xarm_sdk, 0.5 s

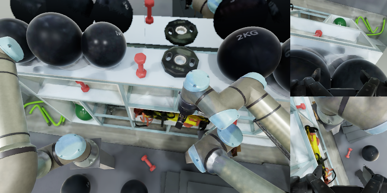R 86 -157 876, -5 -1 -100, -86 52 4, 87. L 376 590 1057, 47 -2 -88, 1 100 -1, 88. Camera -172 19 1629, 46 -1 -89, -7 -100 -2
right.set_servo_cartesian([86.2, -157.2, 875.7, 177.7, -2.0, -121.0])
right.set_gripper_position(844)
left.set_servo_cartesian([375.6, 590.0, 1057.0, -179.0, 28.1, 179.7])
left.set_gripper_position(850)

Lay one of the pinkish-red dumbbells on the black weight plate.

right.set_servo_cartesian([31.5, -162.8, 843.2, 177.1, -8.6, -106.8])
right.set_gripper_position(850)
